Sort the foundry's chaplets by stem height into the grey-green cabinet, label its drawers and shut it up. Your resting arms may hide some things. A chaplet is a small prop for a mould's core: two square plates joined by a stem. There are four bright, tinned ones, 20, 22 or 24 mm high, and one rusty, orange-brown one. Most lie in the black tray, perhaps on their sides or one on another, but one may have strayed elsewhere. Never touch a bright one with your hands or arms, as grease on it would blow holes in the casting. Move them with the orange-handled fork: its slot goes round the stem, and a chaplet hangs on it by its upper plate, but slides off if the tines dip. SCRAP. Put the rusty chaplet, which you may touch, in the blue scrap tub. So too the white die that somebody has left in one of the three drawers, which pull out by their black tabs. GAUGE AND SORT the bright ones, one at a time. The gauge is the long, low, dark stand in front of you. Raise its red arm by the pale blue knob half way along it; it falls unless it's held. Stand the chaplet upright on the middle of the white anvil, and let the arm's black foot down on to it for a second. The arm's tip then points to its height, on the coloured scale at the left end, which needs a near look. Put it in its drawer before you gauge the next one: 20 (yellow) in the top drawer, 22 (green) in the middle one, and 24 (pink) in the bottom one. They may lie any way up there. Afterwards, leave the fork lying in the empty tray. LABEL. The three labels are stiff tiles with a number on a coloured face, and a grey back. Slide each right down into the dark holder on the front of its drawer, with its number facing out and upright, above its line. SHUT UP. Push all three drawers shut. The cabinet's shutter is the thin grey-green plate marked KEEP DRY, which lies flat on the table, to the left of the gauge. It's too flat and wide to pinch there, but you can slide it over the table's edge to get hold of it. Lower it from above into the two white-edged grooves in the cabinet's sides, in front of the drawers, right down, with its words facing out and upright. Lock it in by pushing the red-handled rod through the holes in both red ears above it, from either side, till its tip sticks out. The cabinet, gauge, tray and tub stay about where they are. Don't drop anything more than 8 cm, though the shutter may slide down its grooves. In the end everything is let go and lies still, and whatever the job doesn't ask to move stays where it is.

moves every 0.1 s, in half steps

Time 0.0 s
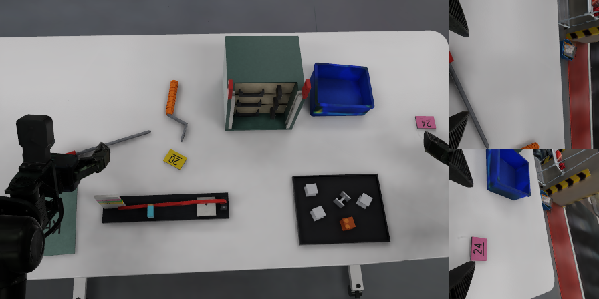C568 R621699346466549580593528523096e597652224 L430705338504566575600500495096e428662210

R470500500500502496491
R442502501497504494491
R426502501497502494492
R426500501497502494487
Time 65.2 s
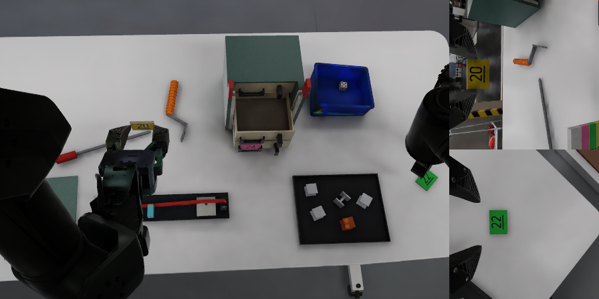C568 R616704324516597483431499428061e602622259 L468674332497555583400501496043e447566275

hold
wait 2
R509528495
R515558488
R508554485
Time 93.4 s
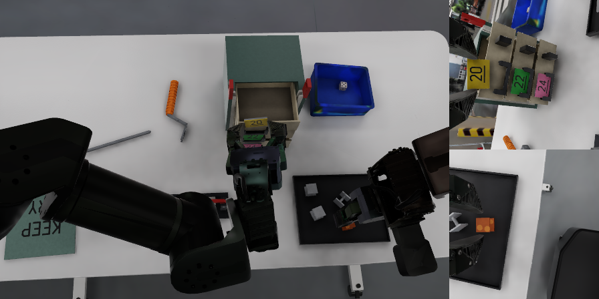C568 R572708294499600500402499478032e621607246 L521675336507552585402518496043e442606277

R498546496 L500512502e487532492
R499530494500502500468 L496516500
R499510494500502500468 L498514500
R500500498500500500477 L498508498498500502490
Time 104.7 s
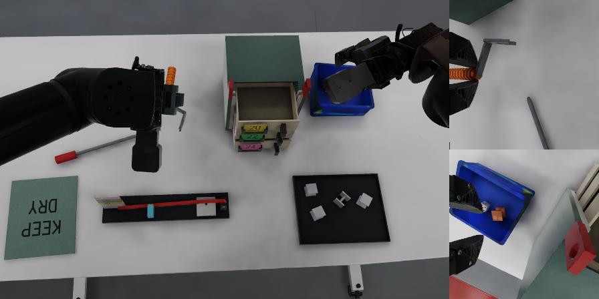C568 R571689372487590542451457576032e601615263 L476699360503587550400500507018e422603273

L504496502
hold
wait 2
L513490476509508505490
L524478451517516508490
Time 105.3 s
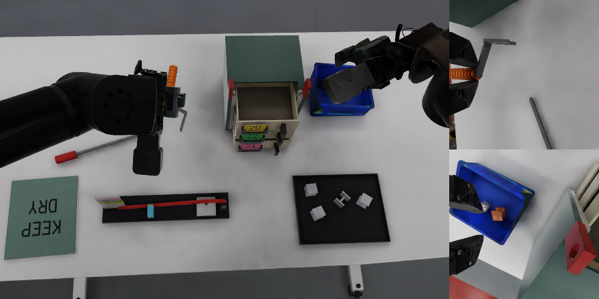C568 R571689372487590542451457576032e601615263 L476697359503585553400498508018e420603272

L523488455511514505490
L521490453511514505490
L524480449517518508490
L521490455509514505490
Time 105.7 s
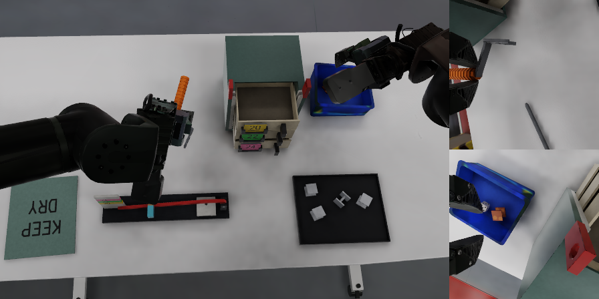C568 R571689372487590542451457576032e601615263 L482693348506579561403491521018e413603269

L521488455511514505490
L522478451517518508490
L521492453509514505490
L519490455511512505490
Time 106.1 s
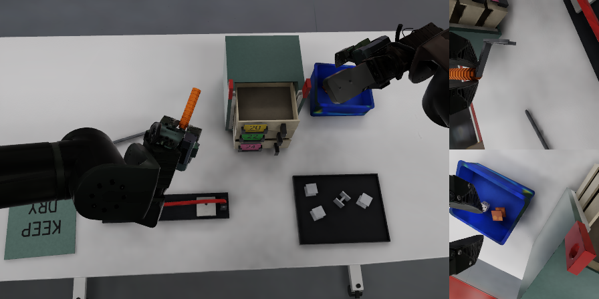C568 R571689372487590542451457576032e601615263 L486689340509573568405485529018e410602267

L522480449517516508490
L521492453509514505490
L521490455511514505490
L522480449517518508490
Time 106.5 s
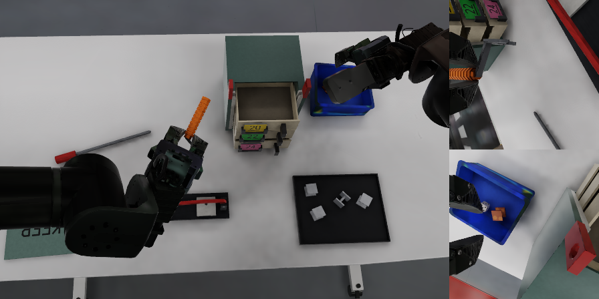C568 R571689372487590542451457576032e601615263 L491685332513566574410477537018e408603266

L521492453509514505490
L519490455511514505490
L524478449519518508490
R489484477490508503500 L531484442517522508490
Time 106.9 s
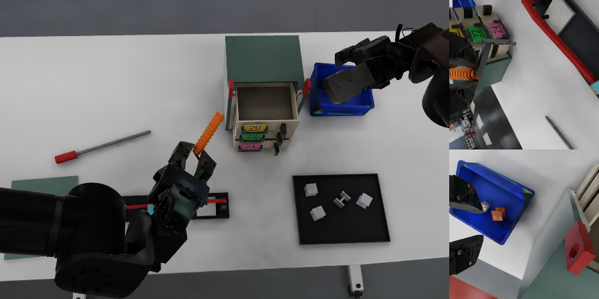C568 R571689371488590541452458577032e602615263 L495681322519558579416468544018e407603265

R478470452483514506500 L531488452517522508490e502514498
R473468457487512508500 L526492465515516508490e504514500
R474470455485512508500 L524496469511514507490
R475468447481514508500 L529492472513518507490
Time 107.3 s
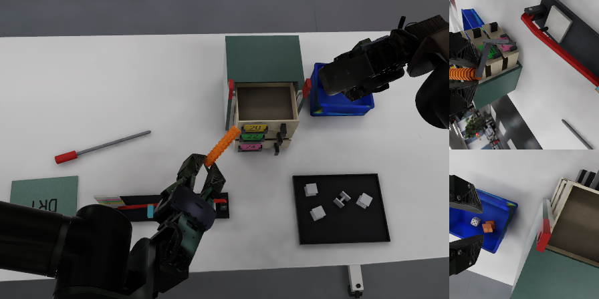C568 R567683362487594532461465585032e605615261 L500678317525550583423459548018e408605265

R477470456487510506500 L521494477513516507490
R476470454487510506500 L520494481513514507490
R473468447481514508500 L520494485513514507490
R477468456485512506500 L519496488509512505490
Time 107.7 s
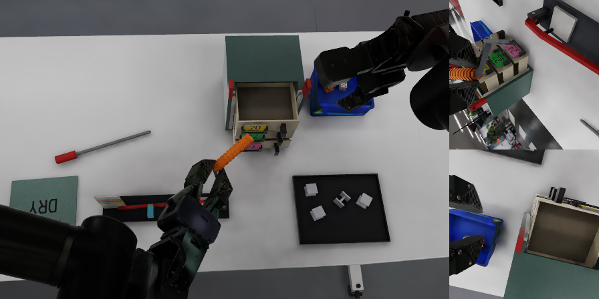C568 R562677352485597521471475592032e607614259 L504676313532543584430451552018e409605266

R477468456487512506500 L519496488511512507490
R474464449483514508500 L523494489513516507490
R477468456485512508500 L519498490511514505490
R477466458487512506500 L517496494511512507490
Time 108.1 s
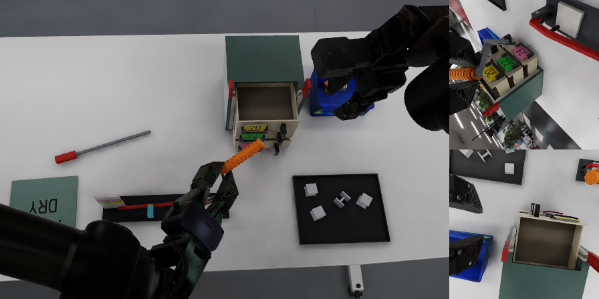C568 R557670342482598511481485597032e608613259 L508674312538538585437444553018e411605267

R476464449483514506500 L521496493513516508490
R477466456485512508500 L520496496513514507490
R479466458485512508500 L518498496513512507490
R476464451483516506500 L522496497515516506490
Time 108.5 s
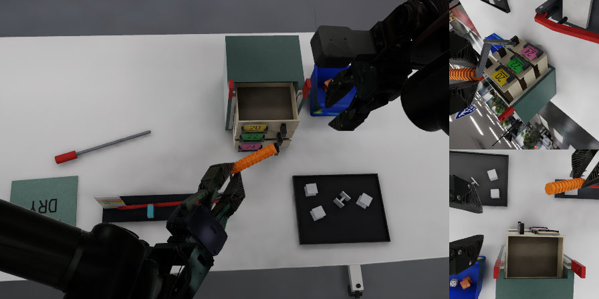C568 R553663331477597499493499600032e608611260 L513673311546530584446435553018e414604269

R477468458487512506500e509466505 L518498500513514507490
R472470455485512508500e509460507 L520498500515516508490
R478468450481518506500 L530494496517520510490
R482480470488510503500 L516500498511512507490
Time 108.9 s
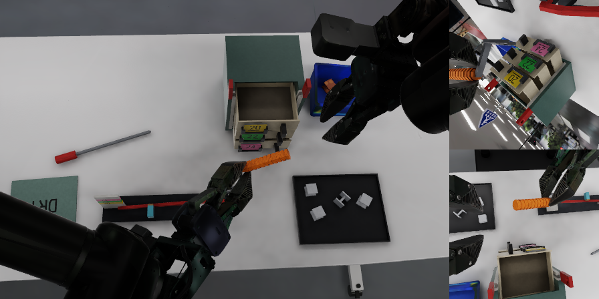C568 R548657322472595491502511599032e609606260 L517671311553524581455427552018e416602271

R479486472487510506500 L516498500513512507490
R471488463481514506500e495476511 L522496499515516508490
R477490475487510506500e499470508 L518498498511512507490
R482498486486512504500 L516498498511512505490
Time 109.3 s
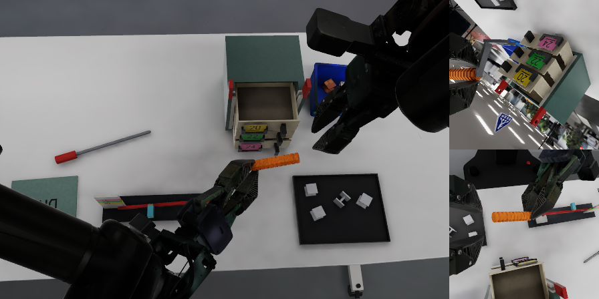C568 R543654315466592482510522597032e608602262 L521670311560519578463421548018e419601272

R480508486483514506500 L520498498513514507490
R478512485485512506500 L518498500513514507490
R487508492490508503500e497486506 L510500499506508503490
R489508495492506503500e497480506
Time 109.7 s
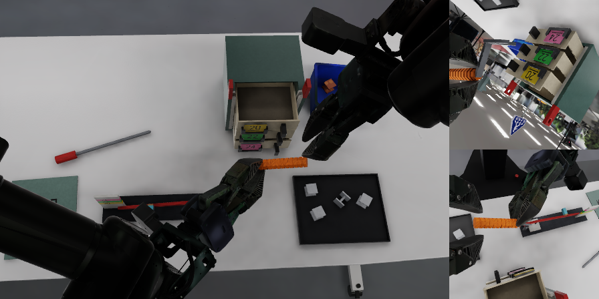C568 R539656312461589476516532593032e606602264 L524669311564516575468417545018e421599273

R494506501492508501500 L502502498
R492510497492508501500 L502502498
R487512495492506503500 L502502498
R489512495490508503500
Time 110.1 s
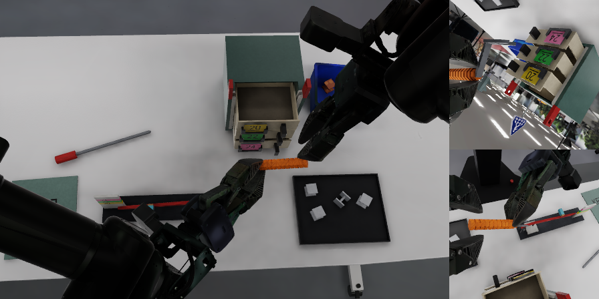C568 R537657312458587473520537591032e605601265 L524669311565516575468417545018e421599273

R490512497490508503500e495492507
R492508499494504503500e498490504
hold
hold
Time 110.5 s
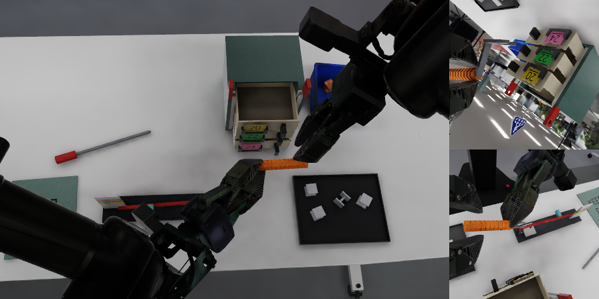C568 R536658311456585471521541589032e604601266 L524669311565516575468417545018e421599273

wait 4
R494516497502500498500
R489528493
R486530488502498500500
R489524489
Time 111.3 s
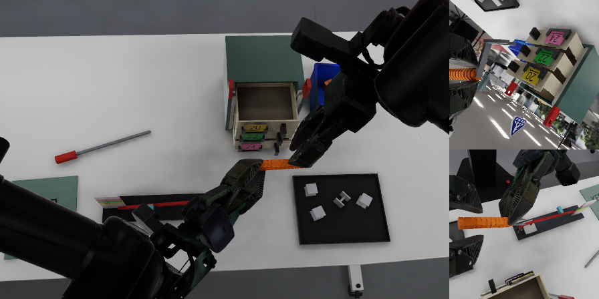C568 R534663311457586473522539590032e604603265 L524669311565516575468417545018e421599273

R491520491
R495512495
R493510493
R493510495
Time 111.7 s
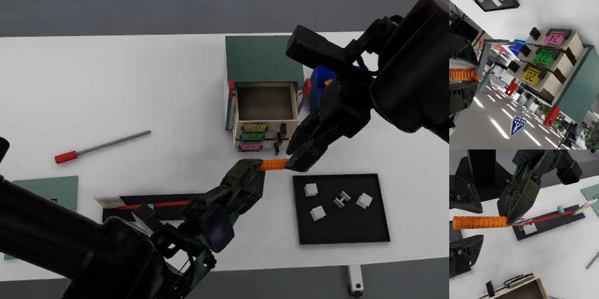C568 R533665310457586473522539590032e604605265 L524669311565516575468417545018e421599273

R491514493
R491514493
R493512493e502496500
R495506495500500500468e502492500
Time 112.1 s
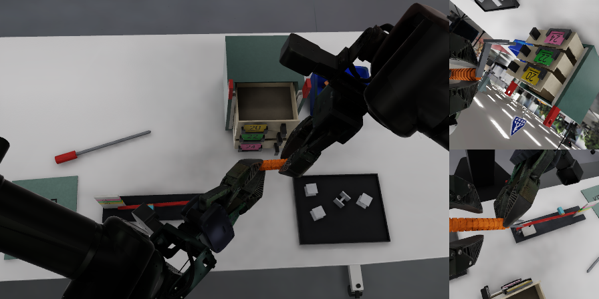C568 R531668309457586473521539590028e603606265 L524669311565516575468417545018e421599273

R504500502502500498468
R502498500500500500477
R502500500500500500483
R502500500500500500483
R502500500500500500483
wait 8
L498502500500500500518
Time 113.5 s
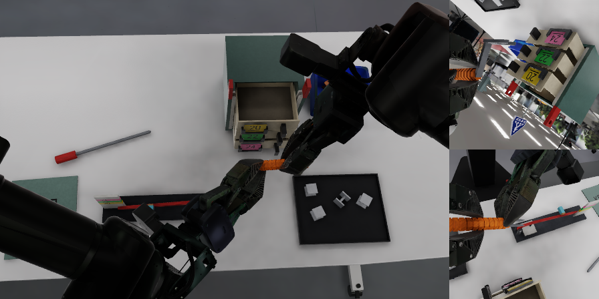C568 R532668309457586473521539590018e604605265 L524669311565516574468417545018e421599273

L498502500500500500518
L498500500500500500516
L500498500500500500507
hold
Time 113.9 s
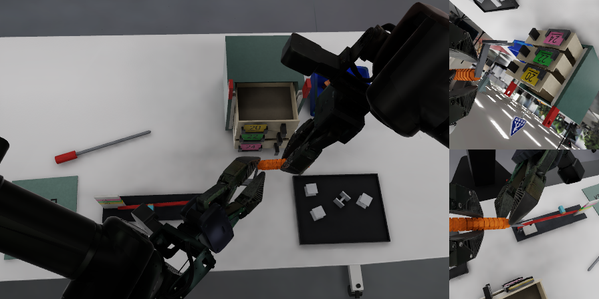C568 R532668309457586473521538590018e604605265 L524670311565516575469417545034e420599273

hold
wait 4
L481492478
L463482456
L453482445
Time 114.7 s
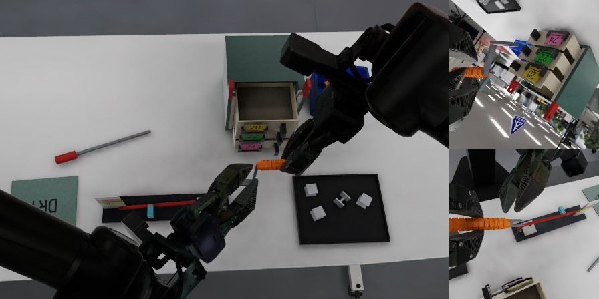C568 R532668309457586473521539590018e604605264 L519667306565516575468417545034e417598271

L469490463
R525510489508510501490 L473494479497498492500
R550522478516520500490 L466490486494496483500
R551520476512518501490 L466496488492496485500
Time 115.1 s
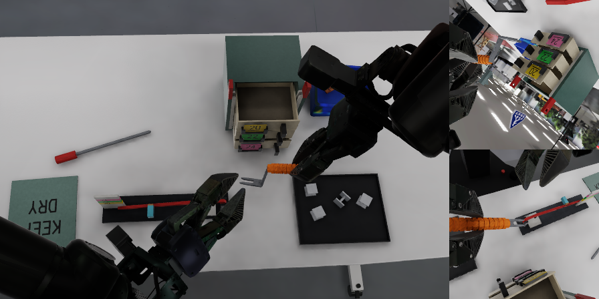C568 R538671307456588483529532590018e611608258 L513664301565513575462420547034e410597268

R547518474512516503490 L469502496490494483500
R555522473516520502490e561510420 L470500500487494477500
R549520474512516501490e552500431 L472506501490494483500
R552518478512516501490 L470506504490494481500
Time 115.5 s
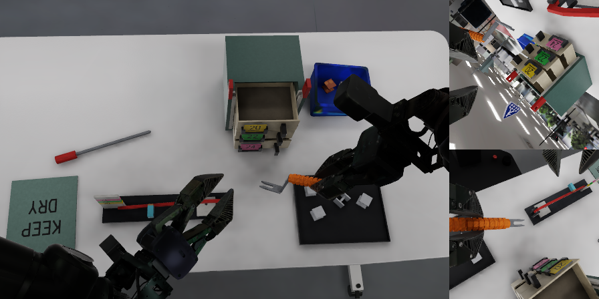C568 R547675303453588498540523589018e621610244 L508664301563509577449431551034e404599263

R555522475516520502490 L468502504489494473500
R551520476512518501490 L468508504490492481500
R549524474512516499490 L468510502487492479500
R555528473516520500490 L464504504486492471500
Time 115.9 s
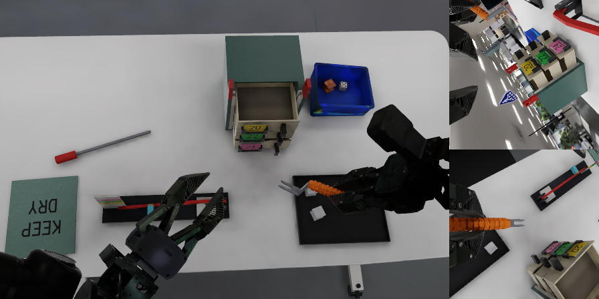C568 R555678300453587512550515585018e629608230 L503663302561505579437443553034e399603259

R543522475508512499490 L470508506492494483500
R545528474506512497490 L478506503492494487496
R546532478514516500490 L478500501489494479500
R564546466514520498490 L472502503489494477500
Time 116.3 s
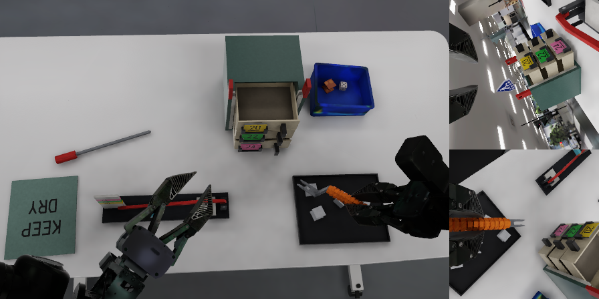C568 R566683297455584529561505579018e635591217 L497663303558502582426459553032e395607254

R561556458510518499490 L470504504489494479500
R557560457508518497490 L470504504489494477500
R552560464508516499490 L472504503489494477500
R529536474502508500490 L466504506489492475500
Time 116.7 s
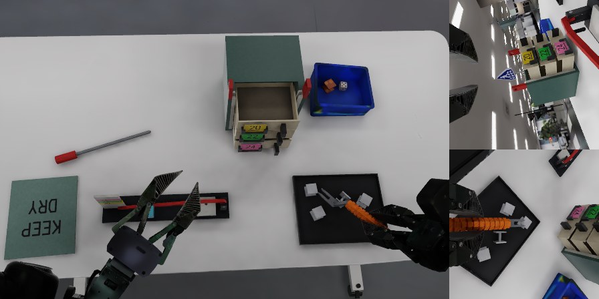C568 R576694291459582541570500571018e635579213 L491663303554498584418477553031e393610250

R514516484 L461502507486490469500
L456504505484490468500e486530467
L458506505484490468500e488528469
L458506505484490466495
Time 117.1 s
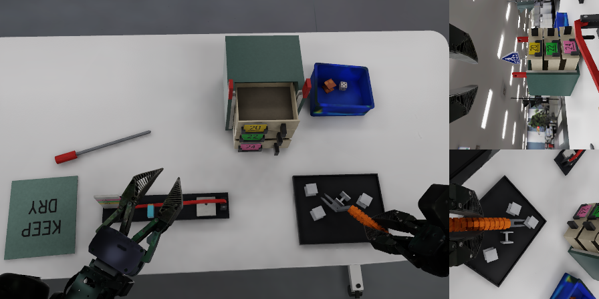C568 R577695290460582540571500571018e635579213 L484663305549496587413500549031e391615245

L462504505484492466495
L462506505484490468495
L466504504484490468500
L472504501484492468500
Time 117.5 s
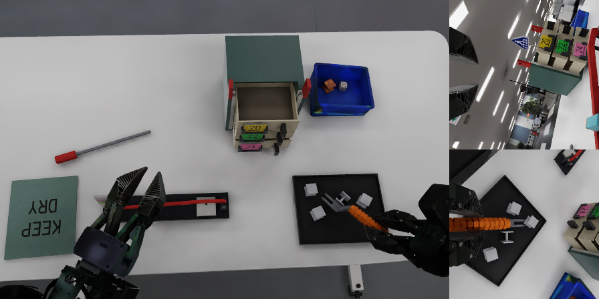C568 R577695290460582540571500571018e635579213 L475663306540495591413530540026e391620242

L476502501484492466500
L478502501486492465500
L480502500486494465500e502524480
L482504500484494466495e499524476
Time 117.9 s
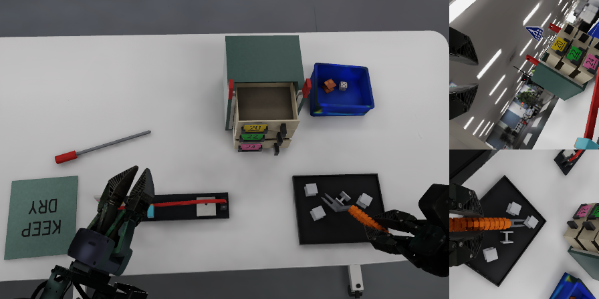C568 R577695290460582540571500571018e635579213 L470663307534495594422555531025e392624241

L478502499484490466495
L486500498486492465495
L494500499486494465500
L496502497486494465500e497520472
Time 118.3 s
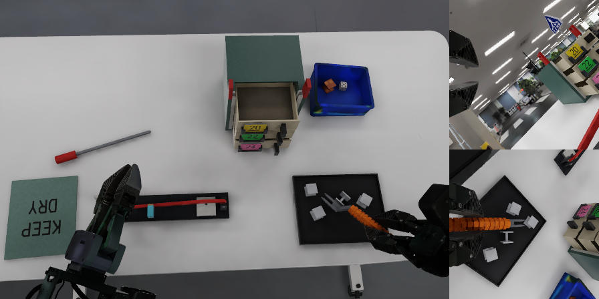C568 R577695290460582540571500571018e635579213 L467662308528497596435573521021e393627240

L495500495486494463500e486522453
L489500495484490464500
L492498497484490464500
L492496499486492463500
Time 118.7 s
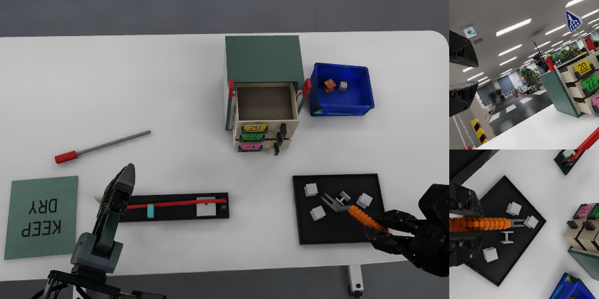C568 R577695290460582540571500571018e635579213 L465663308522501598458590508021e391630231

L492496497486492463500
L492494497486492463494e483508446
L494496499486492463494e482510438
L488500499486490463495
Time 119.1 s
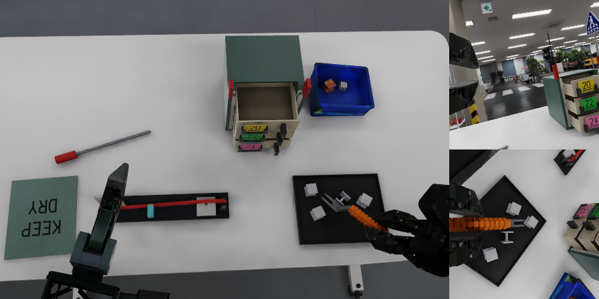C568 R577695290460582540571500571018e635579213 L464663307518506598479598498017e388631224

L492500497486490463500
L493502495486490465500
L495506493486492465500
L497512490486492465500e498510446
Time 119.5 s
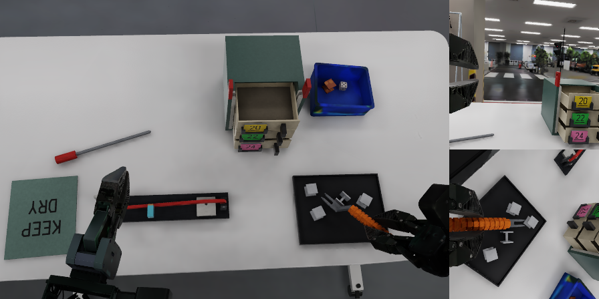C568 R577695290460582540571500571018e635579213 L463665306515514598508599485015e387633215

L495512491486490465500e500512446
L494520487484490466495
L498518486486490465495
L498524484486490465500
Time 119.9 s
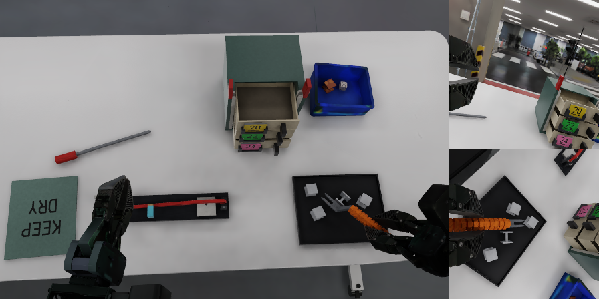C568 R577695290460582540571500571018e635579213 L463669303513521597533591475011e387634205

L502528484484490466500
L502532482484490468500
L504532479484490466500
L501540476482490466500
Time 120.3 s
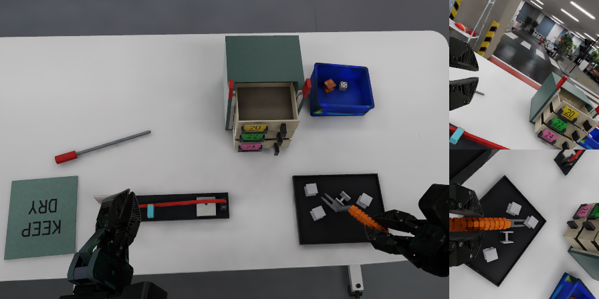C568 R577695290460582540571500571018e635579213 L464676299514530594556576468010e388635198

L501540478482490468500
L501542478482490470500
L503542477484490470500
L503542477484490470500
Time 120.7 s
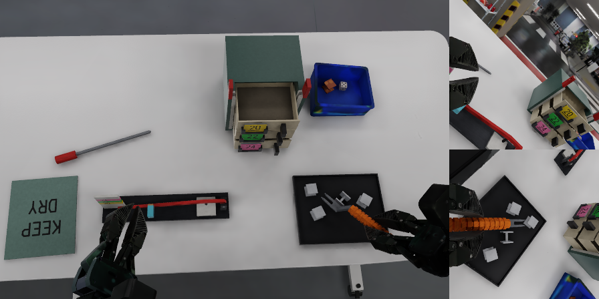C568 R577695290460582540571500571018e635579213 L466682295515537592572559464010e388634192

L501542478483492472500
L500538482485492474500
L502538484487492475500e509500471
L502538484487492475491
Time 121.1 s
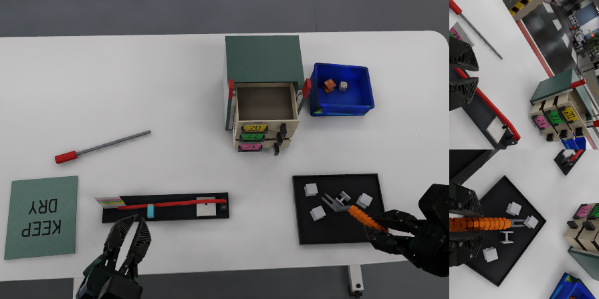C568 R577695290460582540571500571018e635579213 L467691291519544588585537463008e389634186

L502536486487492475491
L503542490485492474495
L503546492485492474500
L499534494490494481500
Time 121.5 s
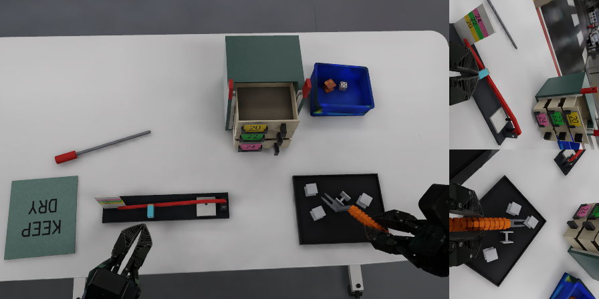C568 R577695290460582540571500571018e635579213 L468698289524548584592517465000e391635183

L500528500492496487500
L503526506495496489500
L501522508495496491500
L501518506495498491500
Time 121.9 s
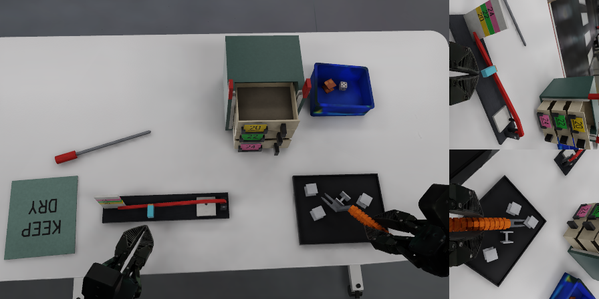C568 R577695290460582540571500571018e635579213 L469703289526550583594507466000e393637182

L501514506497498492500
L501516506497496492500
L503516506497498492500
L501516506497498494500
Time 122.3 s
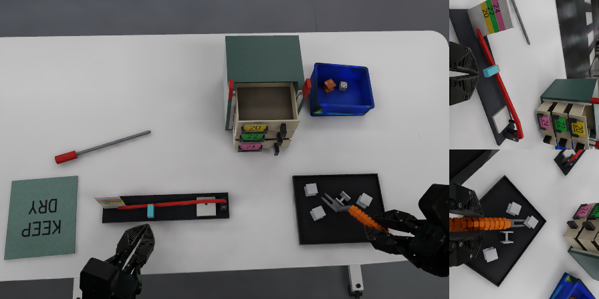C568 R577695290460582540571500571018e635579213 L469705290528550582594502467000e394638181

L500510504
L502502500
L502500498
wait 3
R498518500502500502490
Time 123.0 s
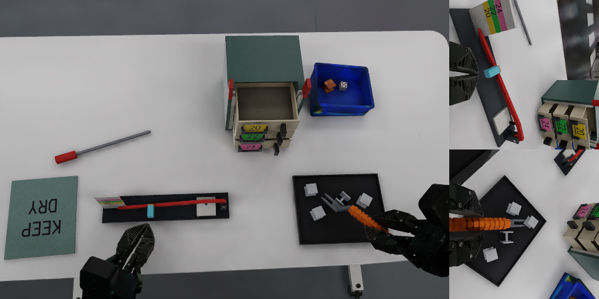C568 R577695290459582541570499571018e635580213 L469706291527550582595501468000e395639181

R496536500502500504490
R496534500
R493518505
R486506516
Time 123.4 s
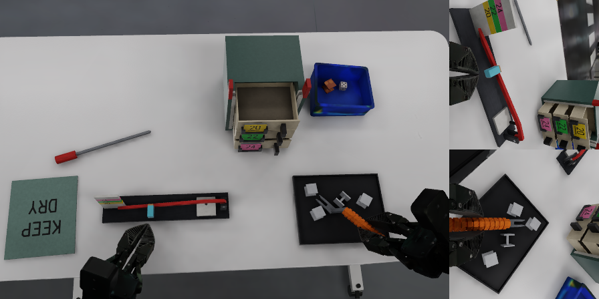C568 R575700290458581541570501571018e635585213 L469706291527550582595501468000e395639181

R481500524
R478496531
R476496531
R476498531
